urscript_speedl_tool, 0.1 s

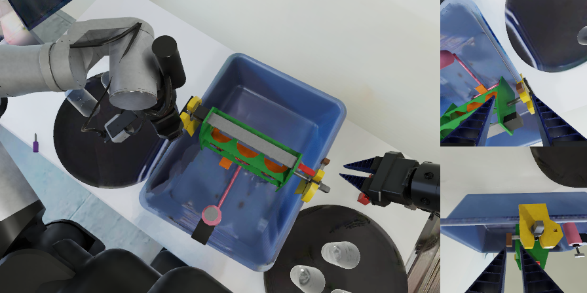R 294 725 145, -51 80 30, -50 0 -87, 22. L -117 685 247, -1 100 0, -51 0 86, 58. Camera 935, 0 96 27, 100 0 0

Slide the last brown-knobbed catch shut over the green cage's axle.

speedl(in_tool([-0.044, -0.047, 0.024, -0.07, 0.41, -0.02]), a=5) # right
rq_move(254) # right
speedl(in_tool([0.000, 0.000, 0.000, 0.00, 0.00, 0.00]), a=5) # left
rq_move(108) # left
